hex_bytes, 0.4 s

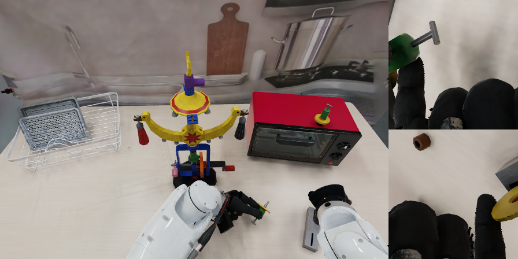R 358 645 259, 5 100 -3, -44 -1 -90, 38, tips -13 -130 195, -6 -183 192, -4 -127 90, 6 -125 86, 10 -127 69. L 174 640 261, 91 8 -40, 14 85 50, 14, tips -17 147 187, -15 162 177, -11 134 94, -1 132 80, 10 126 67. Camera 697, -2 72 69, 100 3 0

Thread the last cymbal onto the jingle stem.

807803796800800800A36800800800800800800800800800800800800800800800800800800800800800FFF800800800800800800800800800800800800800800800
